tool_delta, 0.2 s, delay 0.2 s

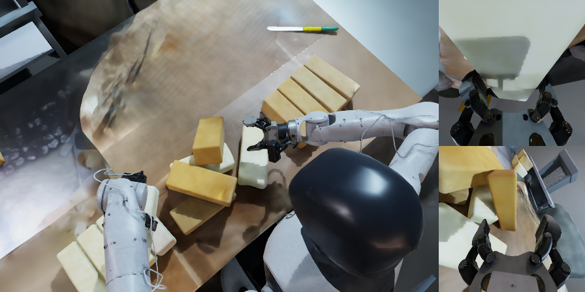R 90 1069 413, -98 18 -6, -17 -74 66, 103. L -249 987 101, -12 98 -14, 99 10 -10, 109. Camera 1257, 0 94 33, 100 0 0

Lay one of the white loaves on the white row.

R503473531501504498499 L426417560492495454459
